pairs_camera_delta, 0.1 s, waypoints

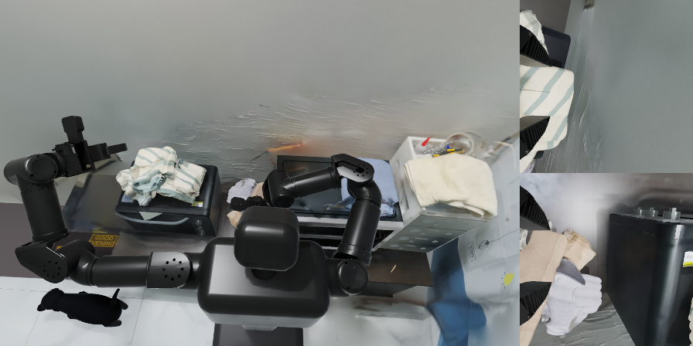R -55 162 1223, -38 18 91, 12 -96 24, 55. L -527 -91 1045, 15 -22 96, 97 -17 -19, 54. Camera 1421, 2 -52 -85

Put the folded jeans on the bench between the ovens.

R: position x=+25 y=-39 z=-63 rotation rx=+1.0 ry=-0.2 rz=-0.1 grip=+1 | L: position x=+0 y=+0 z=+0 rotation rx=-0.7 ry=+0.1 rz=+0.3 grip=+1
